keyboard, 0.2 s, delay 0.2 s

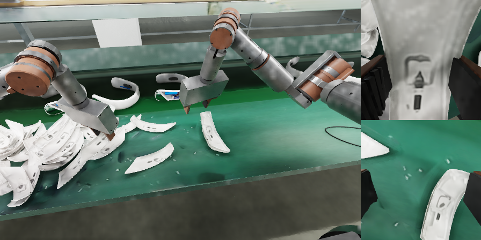R 58 402 503, -14 95 28, 90 0 43, 72. L -251 418 382, 7 98 16, 92 0 -39, 44. Base. Head -10 43. Camera 532, 0 68 73, 100 0 0

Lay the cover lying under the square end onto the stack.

R> a35 f7 w4 k1 q9 L> x3
